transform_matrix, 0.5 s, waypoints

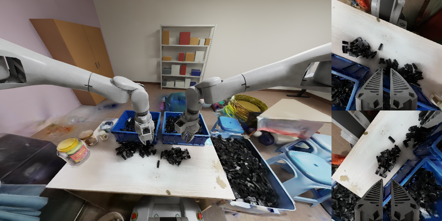R 426 -112 142, 5 -1 -100, 80 60 3, 27. L 409 129 139, 5 0 -100, -33 94 -2, 25. Base. Camera 52 24 643, 81 -1 -59, 0 -100 1
right matrix: -0.599 0.799 0.051 0.426 0.800 0.600 -0.010 -0.112 -0.039 0.034 -0.999 0.142; gripper: 0.027
left matrix: -0.942 -0.332 0.048 0.409 -0.333 0.943 -0.003 0.129 -0.044 -0.019 -0.999 0.139; gripper: 0.025
base: 0.000 0.000 0.000

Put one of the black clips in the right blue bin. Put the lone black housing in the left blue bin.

right matrix: -0.179 0.984 -0.001 0.380 0.984 0.179 -0.007 -0.120 -0.006 -0.003 -1.000 0.078; gripper: 0.028
left matrix: -0.999 0.042 -0.003 0.339 0.042 0.999 -0.001 0.069 0.003 -0.002 -1.000 0.071; gripper: 0.026
